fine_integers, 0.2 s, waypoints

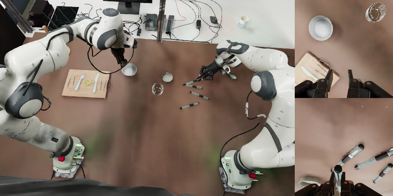R 559 -314 74, -29 58 -76, -90 -44 1, 13. L 469 228 316, -2 0 -100, -74 -67 1, 32. Camera -146 23 1168, 43 3 -90, 8 -100 1
55856,-31400,7389,-22470,14070,8320,1285,46939,22826,31572,28643,-12718,-290,3193

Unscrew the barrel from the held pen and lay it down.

53552,-29046,8387,-22078,14493,8155,19,45743,20190,30078,28238,-13734,-225,3192
